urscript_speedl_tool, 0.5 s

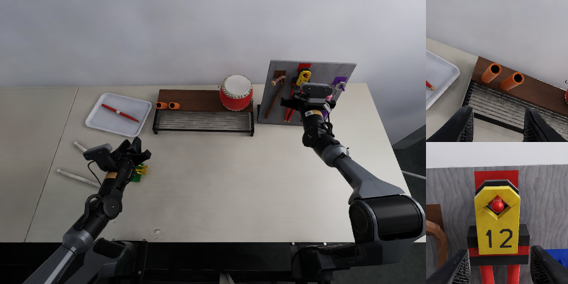R 291 596 497, 8 24 97, 100 -1 -8, 44. L -262 610 311, 6 28 96, 93 -36 5, 33. Camera 850, -2 89 45, 100 2 0

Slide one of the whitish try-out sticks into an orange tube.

speedl(in_tool([0.055, -0.051, -0.194, 0.32, 0.08, 0.00]), a=5) # right
rq_move(138) # right
speedl(in_tool([-0.043, -0.214, 0.026, 0.84, -0.04, -0.26]), a=5) # left
rq_move(152) # left
